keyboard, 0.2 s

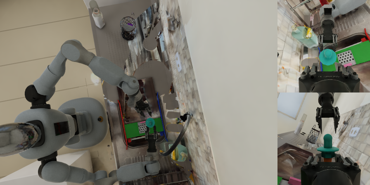R 101 1318 -90, -3 0 100, 91 -41 2, 38. L 73 1252 -39, 38 71 -60, -89 45 -4, 48. Camera 1456, 1 100 9, 100 -1 0

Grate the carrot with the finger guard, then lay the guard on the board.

R> x38 L> a4 r10 s13 i3 q2
